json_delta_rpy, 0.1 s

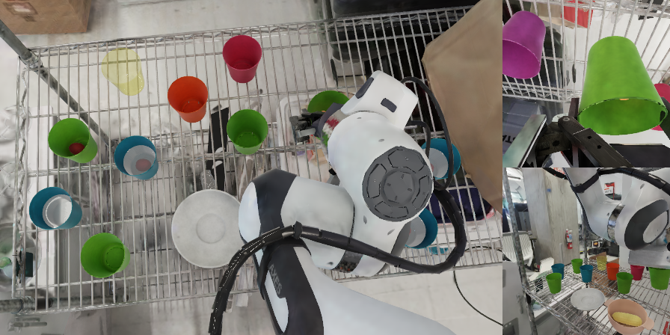R 804 -155 150, 56 -2 -83, -11 99 -9, 74. Camera 531 -2 855, 25 -2 -97, -8 -100 0

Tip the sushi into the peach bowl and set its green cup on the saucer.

{"arm": {"position": {"x": -6.9, "y": -0.9, "z": 0.5}, "rotation": {"roll": -1.4, "pitch": 0.6, "yaw": 3.7}, "grip": 0.38}}
